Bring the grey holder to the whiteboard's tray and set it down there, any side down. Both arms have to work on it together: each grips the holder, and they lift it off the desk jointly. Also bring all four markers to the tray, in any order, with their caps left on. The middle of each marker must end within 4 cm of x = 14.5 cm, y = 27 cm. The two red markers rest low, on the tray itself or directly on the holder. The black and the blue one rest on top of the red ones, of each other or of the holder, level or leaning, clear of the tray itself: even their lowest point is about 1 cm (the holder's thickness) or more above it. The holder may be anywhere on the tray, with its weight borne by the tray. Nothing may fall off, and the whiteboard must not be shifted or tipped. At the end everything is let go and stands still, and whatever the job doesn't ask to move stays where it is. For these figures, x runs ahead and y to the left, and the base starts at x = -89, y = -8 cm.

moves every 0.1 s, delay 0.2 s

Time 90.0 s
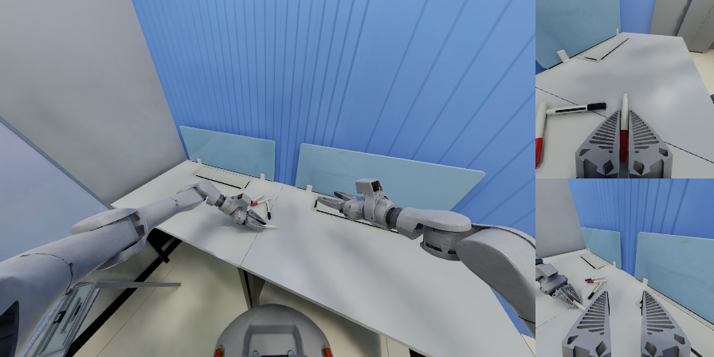C536 R568609370465546581592501539074e609595225 L503662372574567499498500400017e421562302 E500536

L499501499500500500506
hold
hold
hold
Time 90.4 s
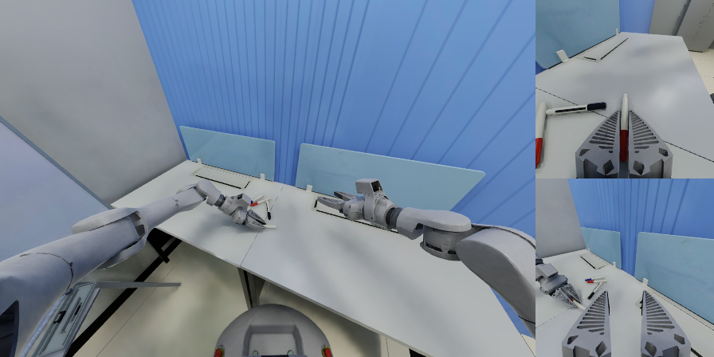C536 R568609370465546581592501539074e609595225 L503662372574567499498501400017e421562302 E500536

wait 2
L500490500
L500480500
L499468501
L498459502
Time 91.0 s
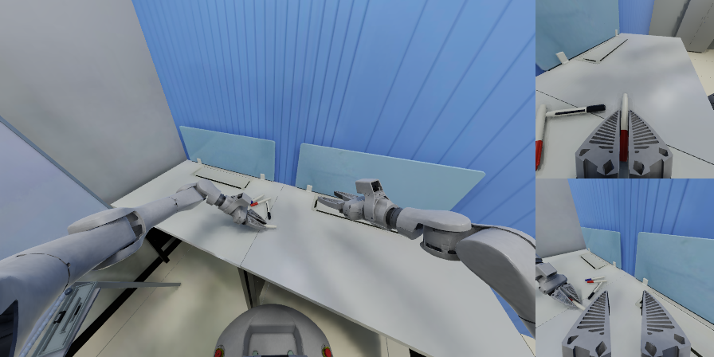C536 R568609370465546581592501539074e609595225 L503660372574567498497501400017e419561302 E500536

L497474503
L497492502
hold
hold
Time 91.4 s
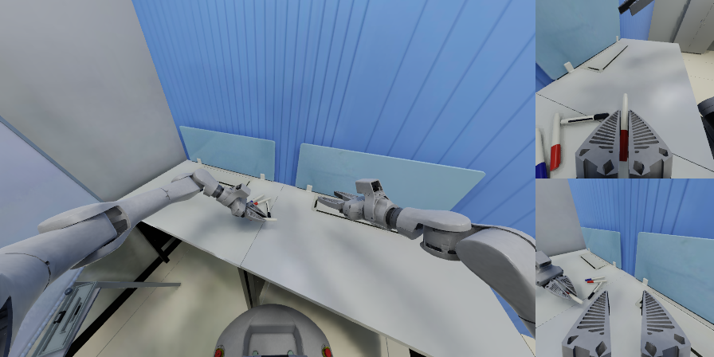C536 R568609370465546581592501539074e609595225 L503649372574567499498501400017e413557300 E500536

hold
L502499499e500501500
L510498497499500498500e501505498
L521499493499500496500e502511496
L532500487499500494500e503517493
L541498483500499491500e503522490
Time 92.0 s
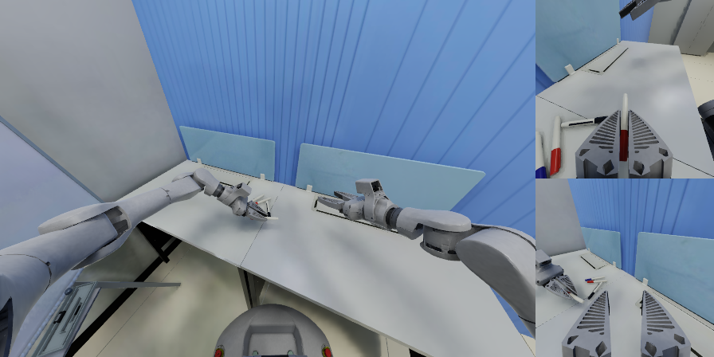C536 R568609370465546581592501539074e609595225 L507647372577564499498500400017e414559298 E500536

L547496481500498489500e504527486
L551491479498498487500e506532482
L553485478498496486500e508536478
L550483479498494485500e507539471
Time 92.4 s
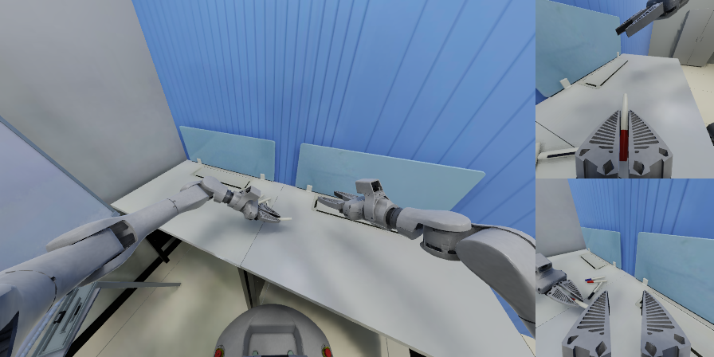C536 R568609370465546581592501539074e609595225 L525642367586551502501501400017e415569293 E500536

L543480481497492484500e507540465
L533477487496489484500e508541459
L520476493496486484500e508540451
L505478498495483484500e508538444
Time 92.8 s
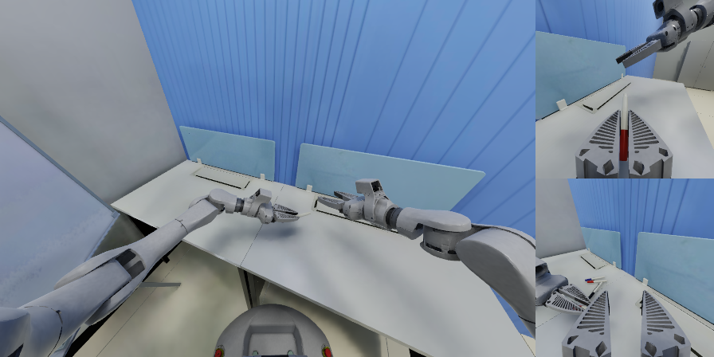C536 R568609370465546581592501539074e609595225 L542629364594530513514498401017e418583280 E500536

L487484503494480486500e508535437
L468491507494477488500e508530431
L449501508493475490500e509523425
L430513505491473493500e510516421
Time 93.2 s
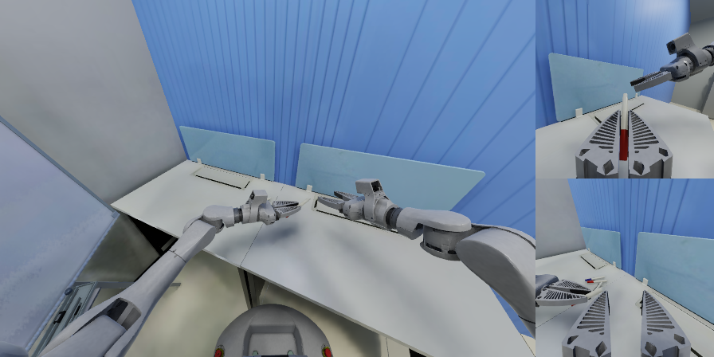C536 R568609370465546581592501539074e609595225 L535618369591511540541488410017e421596257 E500536

L413524500490471497500e511508417
L398534490489470500500e512499415
L386541477488470503500e513489415
L379546462487471507500e513480417
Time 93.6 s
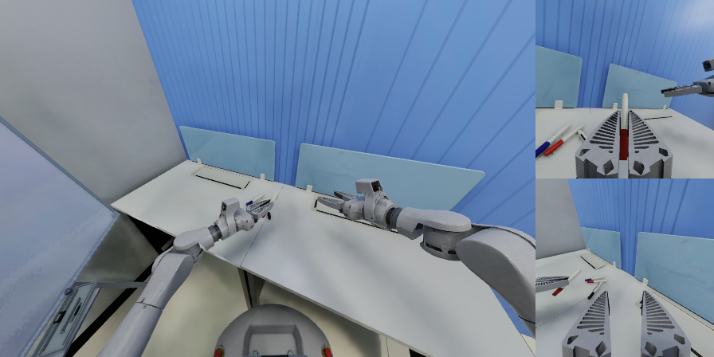C536 R568609370465546581592501539074e609595225 L504622373571511569570477432017e425600230 E500536

L375545447486472510500e514471420
L375541434486473513500e515464424
L379535423485475515500e516457431
L385525415485477516500e516452438
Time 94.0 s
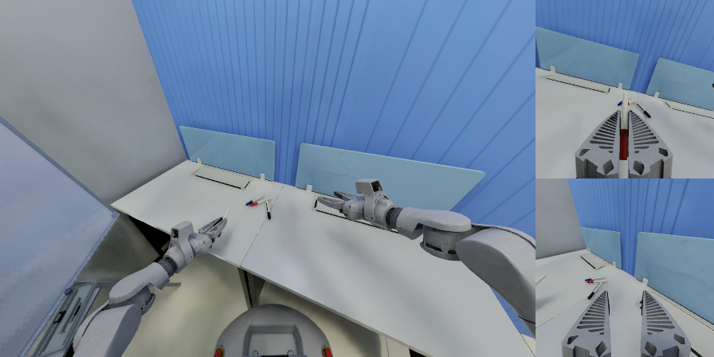C536 R568609370465546581592501539074e609595225 L445638355529532590595480476017e431590195 E500536

L393514412485480518500e516449446
L403504412485483518500e516448454
L415495416486485518500e515449462
L428488422487488517500e515451469
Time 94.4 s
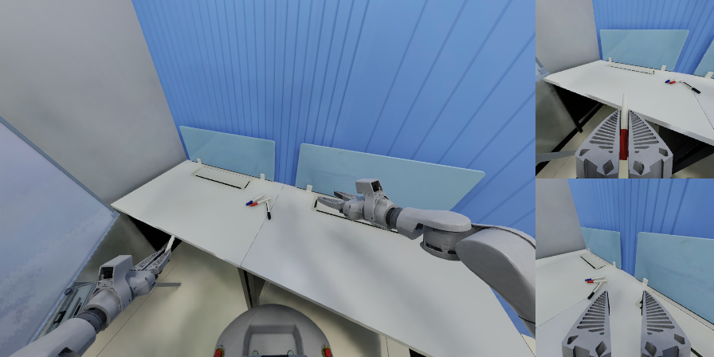C536 R568609370465546581592501539074e609595225 L399642321492552585600503508017e437571173 E500536

L440483431487490515500e513455476
L451482443489492513500e511462482
L464483456491495511500e509469487
L474487467493496508500e507476491
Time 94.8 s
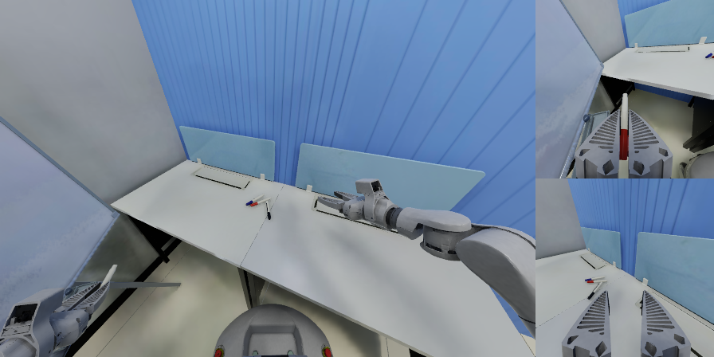C536 R568609370465546581592501539074e609595225 L376636297470560574595524520017e441556163 E500536

L484492480496498505500e505485495
L493497490498499503500e503494498
L497499496
L498499499
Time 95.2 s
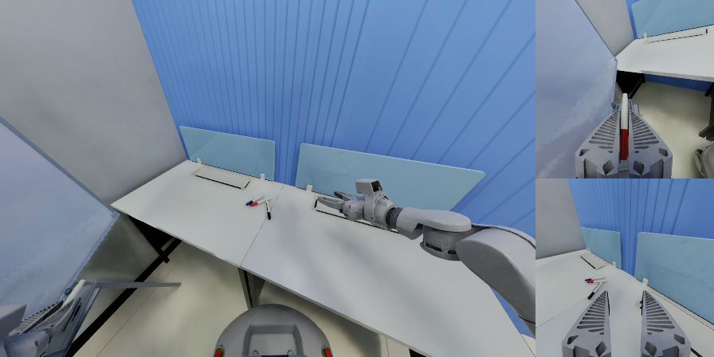C536 R568609370465546581592501539074e609595225 L367632285461562567591534522017e444547160 E500536

hold
hold
hold
hold
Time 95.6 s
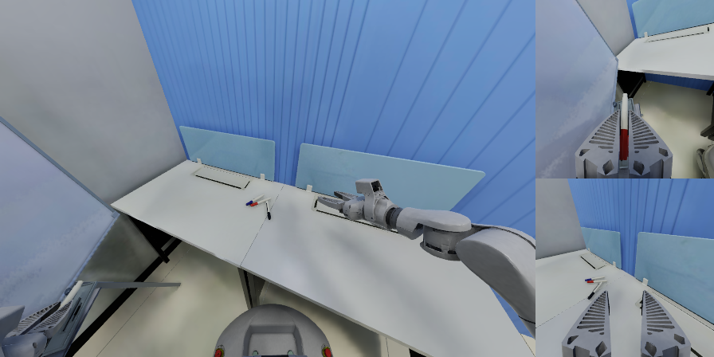C536 R568609370465546581592501539075e609595225 L366632285460562567591535522017e444547160 E500536

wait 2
L495502503
L489505506501499500500
L491504504
L491505502
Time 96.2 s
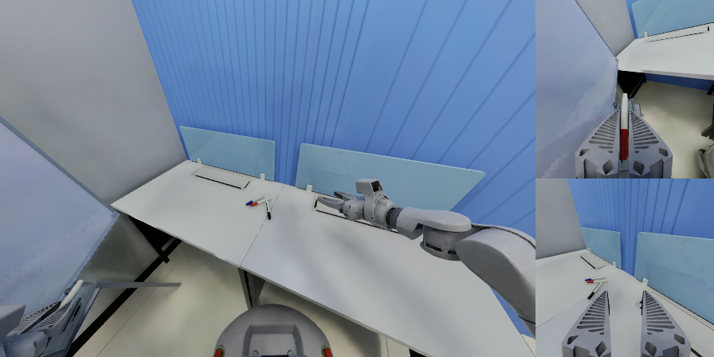C536 R568609370465546581592501539075e609595225 L365632286460562568591535522017e443548161 E500536

L491508501
L492507501500498500500
L494507500
L497508499
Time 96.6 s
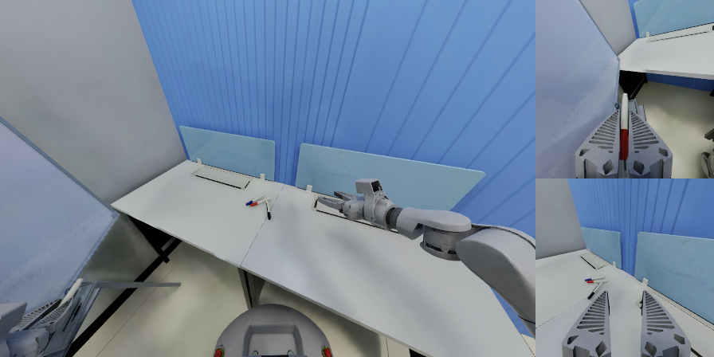C536 R568609370465546581592501539074e609595225 L362634288459561568591536523017e441551162 E500536

L497508499
L497506500
L498506499
L498506499
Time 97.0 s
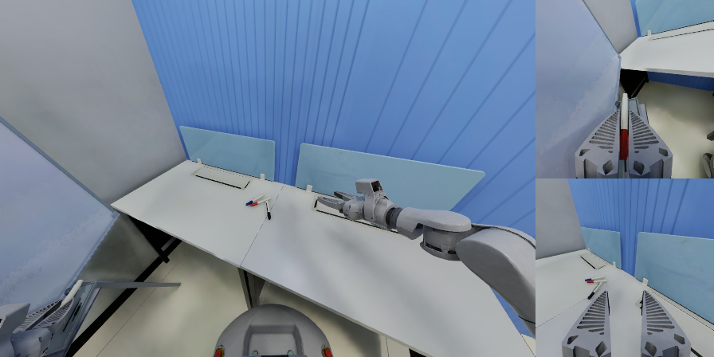C536 R568609370465546581592501539075e609595225 L361636287458561567590535524017e440553162 E500536

L498504499
L498503500
L498502500500500500514
L498501500500500500505
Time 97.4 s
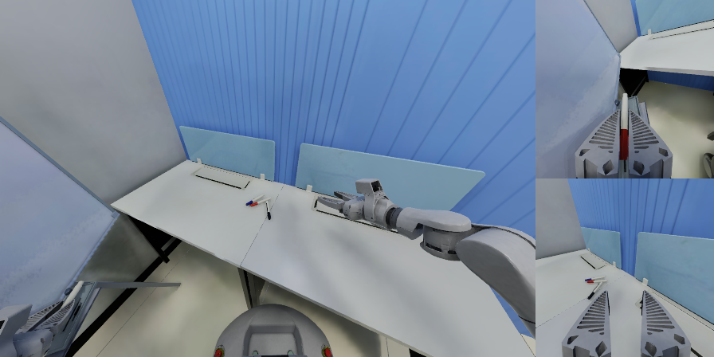C536 R568609370465546581592501539075e609595225 L361638287458561567590535524017e440553163 E500536

hold
hold
hold
hold
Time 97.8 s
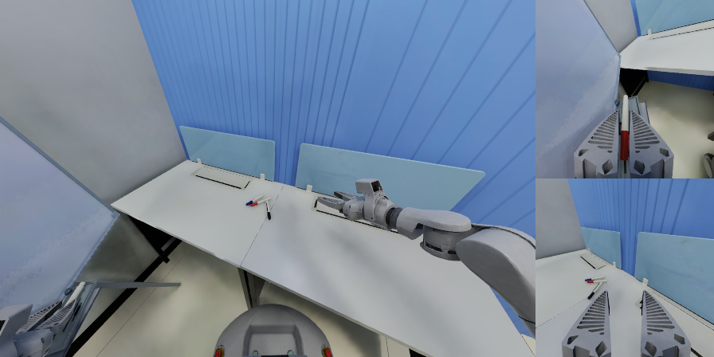C536 R568609370465546581592501539075e609595225 L361638287458561567590535524021e440553163 E500536

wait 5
L504490496
L508479492
L517476485500500499516
L524478479500500499516
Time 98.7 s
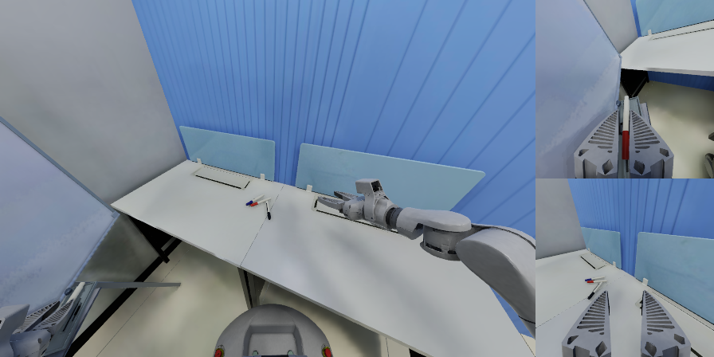C536 R568609370465546581592501539075e609595225 L361634286458561567590536524021e443550161 E500536

L519481482500500499522
L513485488500500499516e509469493
L507492495500500500508e500479496
L503498498
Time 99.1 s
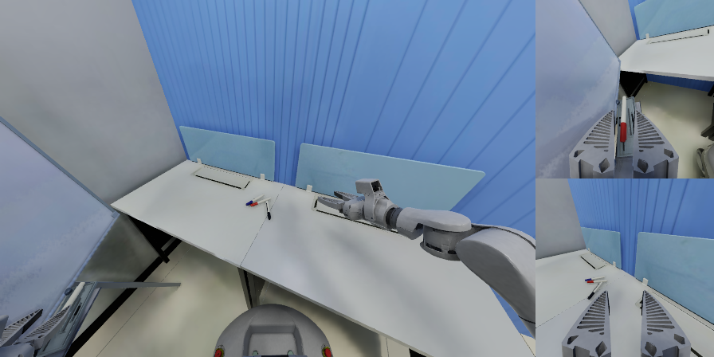C536 R568609370465546581592501539075e609595225 L368626280458561567590535524049e450542158 E500536

L502499501
L502498501
L502499501
L502499502
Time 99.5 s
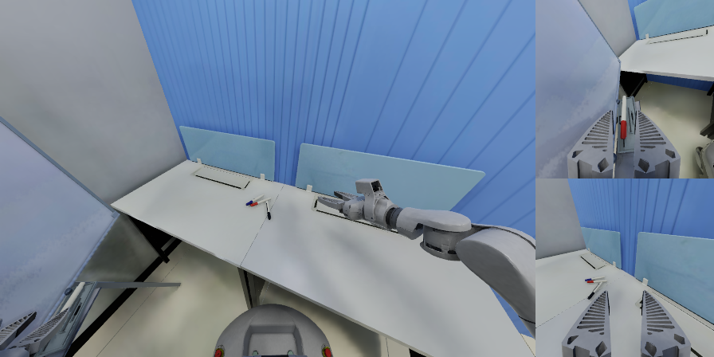C536 R568609370465546581592501539075e609595225 L369626279458561567590536523050e450538157 E500536

L501499501
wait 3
L502501503501500499500e499503500
L507507509502500497500e497509502
L513515518504500494500e494519504
